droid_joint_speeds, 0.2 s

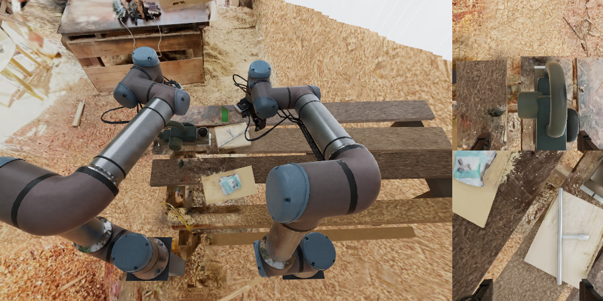R joints 96 -78 99 -110 -90 62, 536 -116 195, -1 0 -100, 83 56 -1, 87. L joints 69 -86 98 -102 -90 70, 525 252 257, 0 0 -100, 100 0 0, 87. Camera -94 9 1066, 49 -1 -87, -1 -100 1

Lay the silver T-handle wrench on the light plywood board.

[0.00, -0.01, 0.01, 0.00, 0.00, 0.00, 0.00, 0.00, 0.00, 0.00, 0.00, 0.00, 0.00, 0.00]
